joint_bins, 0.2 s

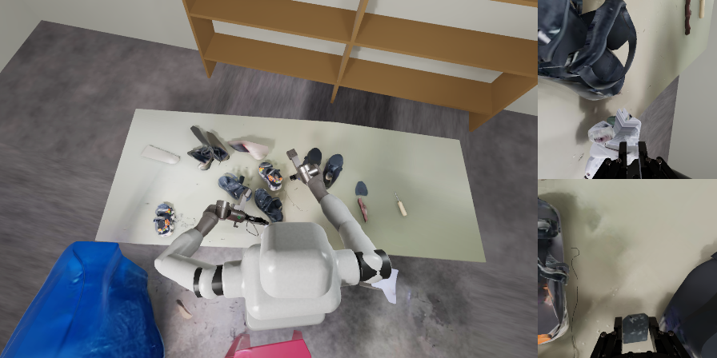R joints 31 9 -36 -50 24 53 -2, 521 -129 48, 32 11 -94, 32 -95 0, 31. L joints -20 43 60 -82 -85 54 -19, 251 62 106, -19 -79 -58, -14 -57 81, 12. Camera -2 49 1435, 35 -2 -94, -9 -100 -2

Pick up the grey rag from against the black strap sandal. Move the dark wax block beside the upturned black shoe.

128 128 128 128 128 128 128 70 128 128 128 127 127 128 129 0
